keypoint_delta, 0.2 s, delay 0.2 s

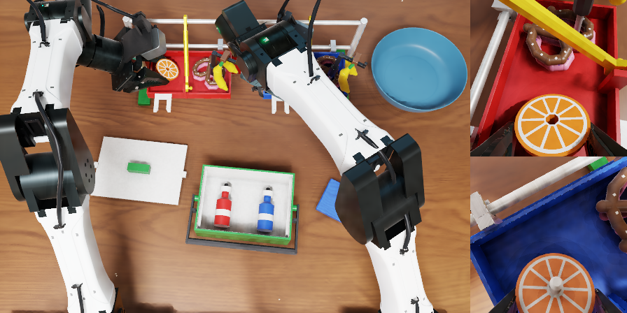R 84 769 431, 26 88 39, 86 -2 -52, 45. L -147 771 448, 75 66 11, 15 -1 -99, 45. Camera 901, -1 94 33, 100 1 0

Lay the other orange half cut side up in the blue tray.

R500498500504499498496499502 L500500500500499505501499496
